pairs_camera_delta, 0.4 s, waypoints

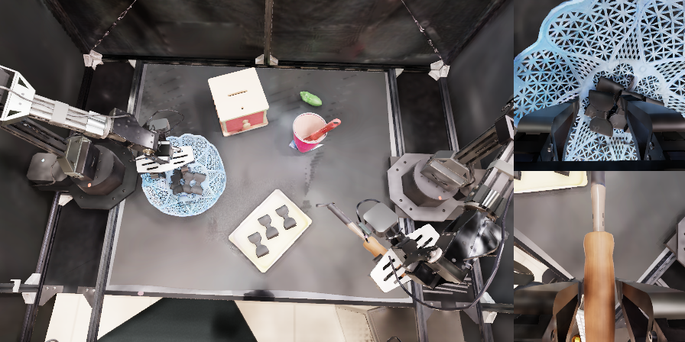R 274 184 712, -5 18 98, 78 -60 15, 29. L -245 7 979, -1 33 94, 98 -21 8, 46. Camera 964, 0 -33 -94

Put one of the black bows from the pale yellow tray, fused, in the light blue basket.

R: position x=+0 y=+0 z=+0 rotation rx=+0.0 ry=-0.1 rz=+0.0 grip=-29 | L: position x=+32 y=-16 z=-89 rotation rx=-0.1 ry=-0.4 rz=-2.0 grip=+1
